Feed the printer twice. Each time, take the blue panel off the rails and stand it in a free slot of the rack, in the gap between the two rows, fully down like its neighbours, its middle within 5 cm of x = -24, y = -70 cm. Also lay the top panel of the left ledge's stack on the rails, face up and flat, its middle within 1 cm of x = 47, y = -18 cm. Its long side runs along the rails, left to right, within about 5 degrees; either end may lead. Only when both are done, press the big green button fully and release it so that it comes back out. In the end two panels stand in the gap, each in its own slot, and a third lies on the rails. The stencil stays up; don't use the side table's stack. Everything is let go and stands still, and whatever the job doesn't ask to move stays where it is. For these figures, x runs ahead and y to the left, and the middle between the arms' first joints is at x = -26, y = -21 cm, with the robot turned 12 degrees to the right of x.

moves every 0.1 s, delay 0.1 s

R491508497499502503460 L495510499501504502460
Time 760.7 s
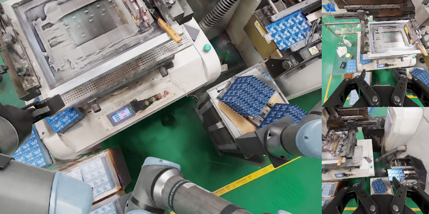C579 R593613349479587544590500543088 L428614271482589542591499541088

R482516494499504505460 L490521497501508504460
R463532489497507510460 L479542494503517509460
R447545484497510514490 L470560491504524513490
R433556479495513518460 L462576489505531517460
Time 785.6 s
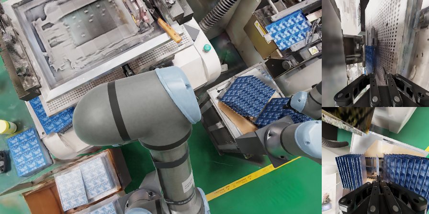C579 R656769303467594507574531440002 L456704333451547573526588461027

R500502501 L502498498
L501498499
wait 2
R499502502
R498505502
R497507502
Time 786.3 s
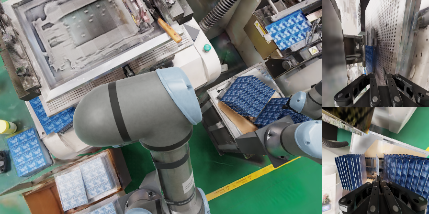C579 R656770303467594507574531440002 L457704333451547573525588461027

R497509502
R497509502
R497509502
R498506502
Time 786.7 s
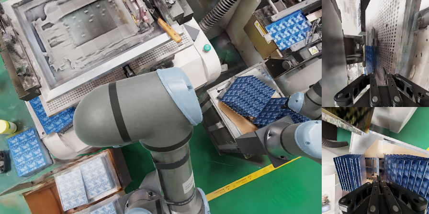C579 R656772304467594507574531440002 L457704333451546574525589461027

R499504502
R499502501
hold
hold
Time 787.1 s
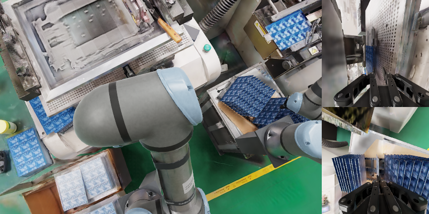C579 R655773304467594507574531440002 L457704333451546574525589461027

hold
hold
R500500500500500500514
R501500500500500500512
R501499499500500500512
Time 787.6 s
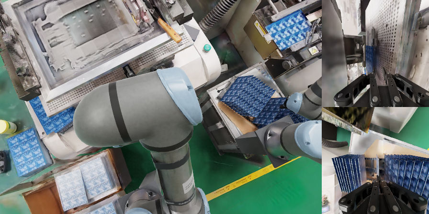C579 R655773304467594507574531440002 L457704333451546574525589461027

R502498498500500500512
R504489496
R507480495
R511463491
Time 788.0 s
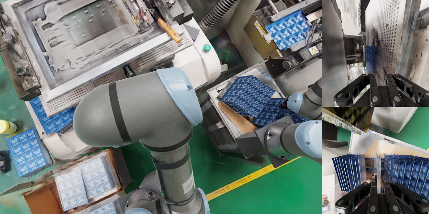C579 R656773304467594507574531440014 L457704333451546574525589461027

R515449487
R515446486
R514448486
R510462489
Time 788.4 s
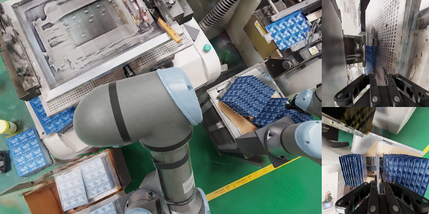C579 R659762302467594507574531440014 L457704333451547573526589461027

R506475492
R503486495
R502493497
R501497498
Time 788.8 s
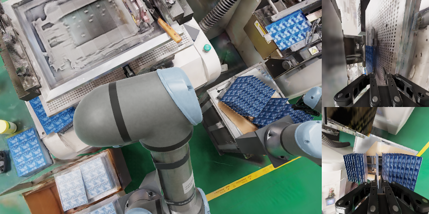C579 R661755300467594507574531440014 L457704333451547573526589461027

hold
hold
hold
hold
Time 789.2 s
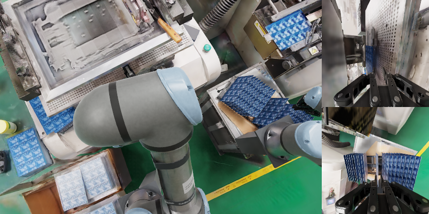C579 R661754300467594507574531440014 L457704333451547574526589461027

R499489503501499500486 L502500488499501499500
R498478507501499500486 L504499477498502499500
R487461523504498501486 L494501454490508497500
R476448538506498502490 L483502436483513495500
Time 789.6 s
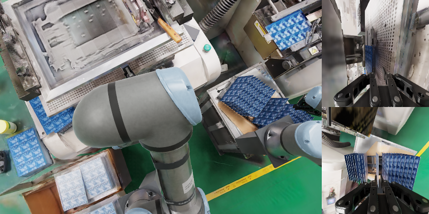C579 R661752300467594508574531441009 L457704331451547573526588460027

R462440554508497503495 L465504423476519494500
R453436564509497503500 L452506415471524492500
R443437571510497504500 L441507415472527491500
R437439575511498504500 L434507416475529491500
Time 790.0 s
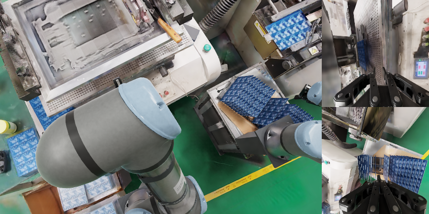C579 R653739312465593513575536444000 L449705314464563569523577441027

R429448577512499504500 L429506422482529491500
R423457577512499505500 L425505427488530491500
R416470576512500506500 L421506432495530491500
R410481574511501507500 L416508436500531491500
